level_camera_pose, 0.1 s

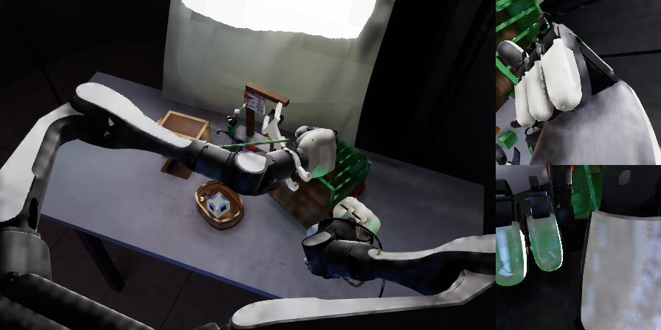R 167 827 482, -43 76 49, -83 -12 -54, 34, tips 30 103 77, 34 46 83, 26 77 6, 42 73 -5, 58 70 -17. L 102 719 618, -14 87 47, 96 1 26, 34, tips 18 -99 73, 21 -43 87, 10 -74 11, 26 -74 1, 43 -74 -10. Camera 880, 0 77 63, 100 0 0
R542707371457576549417488446034t500500500i500500500m500500500r500500500l500500500 L526680404486587547596501526034t500500500i500500500m500500500r500500500l500500500

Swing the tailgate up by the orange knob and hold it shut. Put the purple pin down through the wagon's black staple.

R541708371458576549417488446040 L525681405486587547596501527040
